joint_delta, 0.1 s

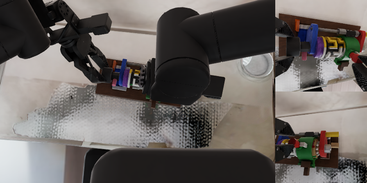R joints -101 -14 110 -115 65 -60 44, 328 18 145, 32 11 -94, -95 8 -31, 20. L joints 126 126 105 -102 22 39 -68, 346 159 67, -31 -46 -83, -94 3 34, 44. Camera 135 36 855, 21 2 -98, 9 -100 0

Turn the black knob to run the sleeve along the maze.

R500503499501494501502531 L500500500500500500500456
